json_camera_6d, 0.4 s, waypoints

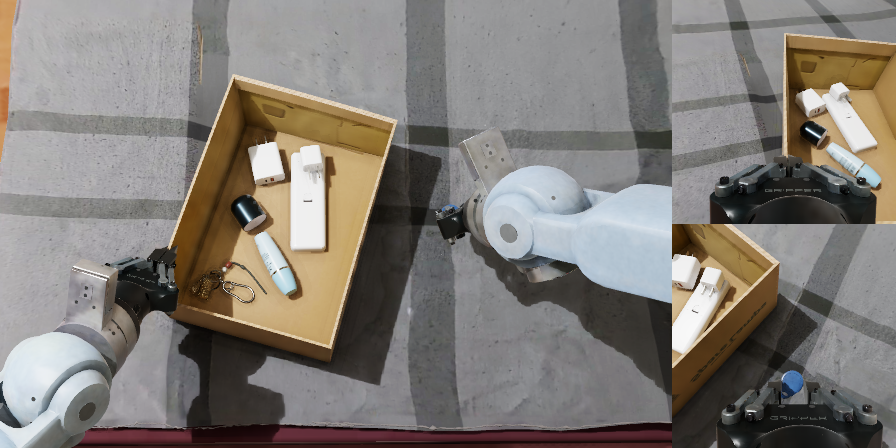R 145 -13 1216, -15 -1 99, 91 -39 13, 24. L -197 31 1180, 23 -41 88, 96 26 -12, 2. Camera 1234, 0 -32 -95
{"right": {"position": [0.145, -0.013, 1.216], "rotation": [-0.388, -0.919, -0.068, 0.910, -0.394, 0.129], "gripper": 0.024}, "left": {"position": [-0.197, 0.031, 1.180], "rotation": [0.179, -0.875, -0.450, 0.957, 0.260, -0.125], "gripper": 0.002}}

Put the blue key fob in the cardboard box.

{"right": {"position": [0.071, -0.043, 1.163], "rotation": [-0.335, -0.938, -0.093, 0.932, -0.344, 0.117], "gripper": 0.012}, "left": {"position": [-0.197, 0.031, 1.180], "rotation": [0.180, -0.875, -0.450, 0.957, 0.261, -0.124], "gripper": 0.000}}
